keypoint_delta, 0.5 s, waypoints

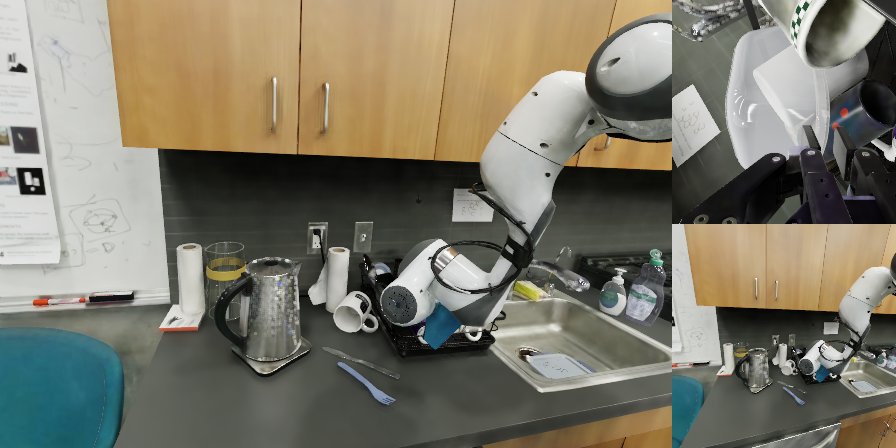R 285 390 805, 47 32 82, -59 81 3, 18. Camera 670, 1 26 97, 100 -6 0

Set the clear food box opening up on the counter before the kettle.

R508506516495509499500502498
